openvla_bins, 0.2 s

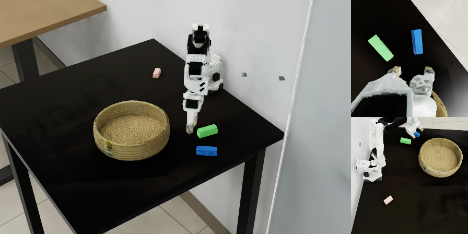R 44 25 1264, -3 92 39, -21 38 -90, 42. Camera 854, 0 -79 -61

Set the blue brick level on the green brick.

138 137 120 132 122 122 95
